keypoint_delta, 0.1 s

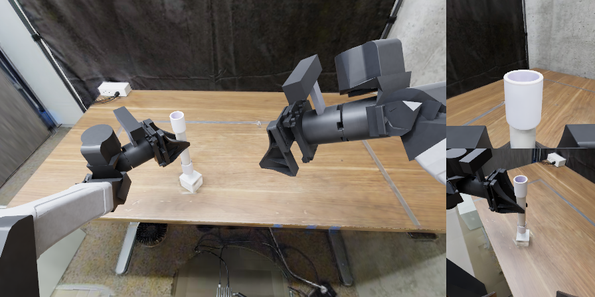R 98 312 288, -72 56 42, 50 -1 87, 74. L -112 402 408, 77 -1 64, 64 0 -77, 23. Camera 604, 0 72 69, 100 1 0

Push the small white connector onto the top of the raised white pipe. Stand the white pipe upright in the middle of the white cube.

R500500500502500504498500496 L502508500485501518515501483
